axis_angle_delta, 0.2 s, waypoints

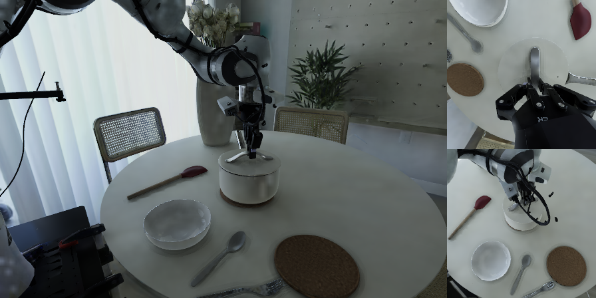R 677 2 152, -2 0 -100, 42 91 -1, 22. Camera 173 -576 487, 52 76 -39, 82 -57 -1

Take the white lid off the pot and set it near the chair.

position: -0.4 1.8 5.3; rotation: 0.52 -0.76 0.39 0.6; gripper: 0.0
